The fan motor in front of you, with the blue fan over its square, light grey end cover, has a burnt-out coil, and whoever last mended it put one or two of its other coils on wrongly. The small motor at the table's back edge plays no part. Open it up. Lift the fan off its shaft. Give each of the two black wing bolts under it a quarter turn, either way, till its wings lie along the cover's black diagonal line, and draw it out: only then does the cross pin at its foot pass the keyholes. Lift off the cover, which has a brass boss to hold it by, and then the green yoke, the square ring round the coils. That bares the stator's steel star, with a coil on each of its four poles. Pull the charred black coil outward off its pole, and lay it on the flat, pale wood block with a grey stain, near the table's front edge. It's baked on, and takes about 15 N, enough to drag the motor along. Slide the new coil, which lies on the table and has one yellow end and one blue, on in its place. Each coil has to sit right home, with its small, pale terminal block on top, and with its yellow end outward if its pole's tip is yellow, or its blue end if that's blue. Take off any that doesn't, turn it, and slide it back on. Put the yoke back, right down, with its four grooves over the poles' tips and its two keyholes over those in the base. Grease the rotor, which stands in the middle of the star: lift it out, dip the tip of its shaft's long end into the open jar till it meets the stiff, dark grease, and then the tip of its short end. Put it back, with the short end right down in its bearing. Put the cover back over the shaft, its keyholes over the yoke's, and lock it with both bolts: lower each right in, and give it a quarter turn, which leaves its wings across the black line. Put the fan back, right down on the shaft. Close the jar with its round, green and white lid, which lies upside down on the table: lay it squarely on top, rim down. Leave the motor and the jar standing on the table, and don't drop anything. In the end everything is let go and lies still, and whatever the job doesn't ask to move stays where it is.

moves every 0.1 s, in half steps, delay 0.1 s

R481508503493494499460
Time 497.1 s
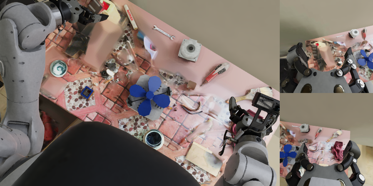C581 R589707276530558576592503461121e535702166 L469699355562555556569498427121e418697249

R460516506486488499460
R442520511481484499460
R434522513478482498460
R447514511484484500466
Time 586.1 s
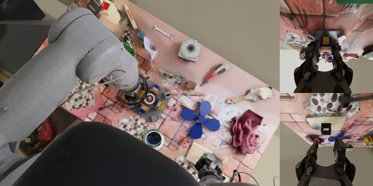C581 R565751228520592535413500550052e589624215 L503759291523596486549501587036e479620291

L498502501503500501465
L493502504
L489502508
L480502513
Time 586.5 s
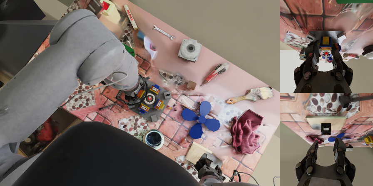C581 R565751228520592535413500550052e589624215 L503759291523596487550500587036e479619291

L471502518
L476502515
L479502512
L477502513
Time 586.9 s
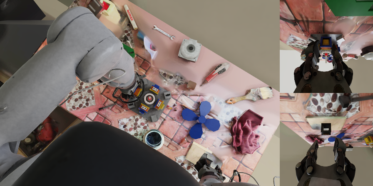C581 R565751228520592535413500550052e589624215 L500759293524596487550500587036e478619291

L476502515e506502494
L482502512e509502491
L483502511
L481502511
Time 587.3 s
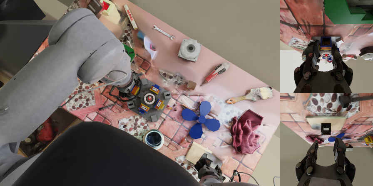C581 R565751228520592535413500550052e589624215 L497759294524596487550500587036e479620291

L479502512
L488502507
L493500504
hold
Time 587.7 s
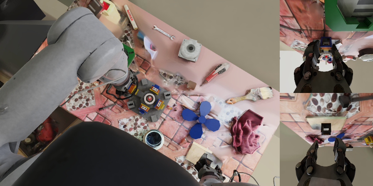C581 R565751228520592535413500550052e589624215 L495759296523597487549500587036e478619292

hold
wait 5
L496476502495498498490
L493452504488494500490
R490494510508502511500 L498450505478486498490
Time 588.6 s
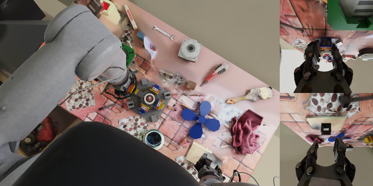C581 R565751228520592535413500550052e589623215 L493755295523596483548504588036e476617293

R481488520516502521500 L508460502470482496490
R481482524519504526500 L509468504470480496490e483498514
R478480526519504531500 L511468508470480496490e490502510
R480480527521504530500 L507470505469480497490
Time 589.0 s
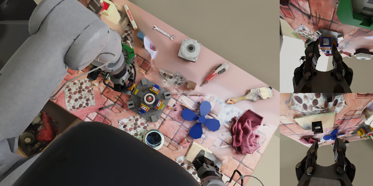C581 R558748234502588547416475549052e592622210 L494747294529589464536525590036e471614297

R483480527520504528500 L507470505468480495490
R480482527521506530500 L508470502468480495490
R481482531521506530500 L510472501469480497490e478514519
R480484527521504530500 L513474499469478497490e477520517
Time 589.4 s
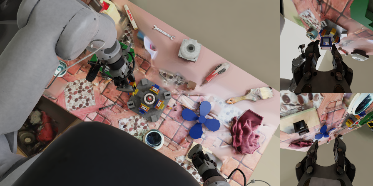C581 R553743240484578561426450545052e595622203 L496740294538577448523546586036e465616301

R478482526522504531500 L512478498469480497490
R478484526519504531500 L518482495468480495490
R477484529521504530500 L524486494468480495490
R475484530522504531500 L526490490468480495490
